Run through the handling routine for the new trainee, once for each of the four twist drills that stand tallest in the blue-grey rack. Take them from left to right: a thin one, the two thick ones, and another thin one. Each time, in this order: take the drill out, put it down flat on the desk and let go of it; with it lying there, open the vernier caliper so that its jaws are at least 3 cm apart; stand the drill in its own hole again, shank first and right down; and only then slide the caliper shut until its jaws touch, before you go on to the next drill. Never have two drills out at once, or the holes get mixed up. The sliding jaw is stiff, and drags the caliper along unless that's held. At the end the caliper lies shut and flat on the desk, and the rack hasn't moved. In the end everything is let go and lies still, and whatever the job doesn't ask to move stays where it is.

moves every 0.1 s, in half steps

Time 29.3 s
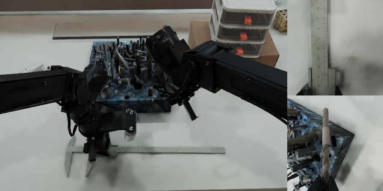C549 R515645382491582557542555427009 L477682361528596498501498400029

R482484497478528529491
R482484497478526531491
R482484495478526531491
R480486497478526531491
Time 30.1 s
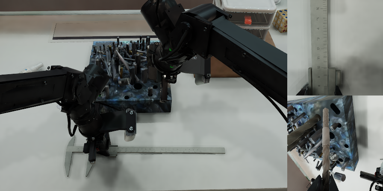C549 R505635384475585546491545411009 L477682361528596498501498400029

R474492496478526533491
R472494498478526533491
R472494500478528533491
R472498502478528533491
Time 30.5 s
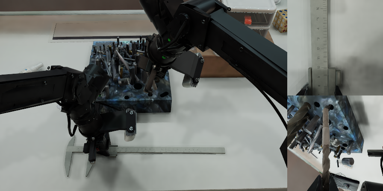C549 R500632386465583543467532411009 L477682361528596498501498400029

R472500504478526533491
R471500510480526533491
R471500512482526535491
R473504512484524533491
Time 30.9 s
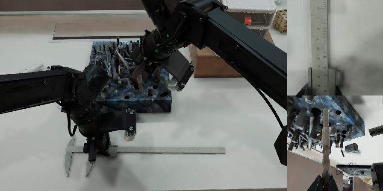C549 R495632388457579543446515417009 L477682361528596498501498400029

R477506511484520531491
R484508505487514521491
R486512503489508517491
R486514503491506515491
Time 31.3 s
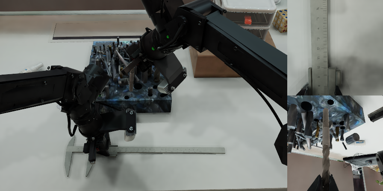C549 R492632390451576544436503423009 L477682361528596498501498400029

R490514501491504513491
R494512500495498508491
R496516498496492504491
R496514496498490502491
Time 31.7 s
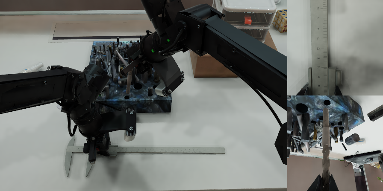C549 R492635391449574543436500424009 L477682361528596498501498400029

R496510494498492502491
R496506494496494502491
R496504494496494502491
R496502494496494502491
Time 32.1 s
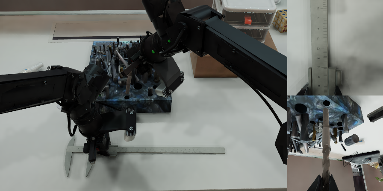C549 R491635391448574542437499422009 L477682361528596498501498400029

R498504494
R498504494
R500504496
hold
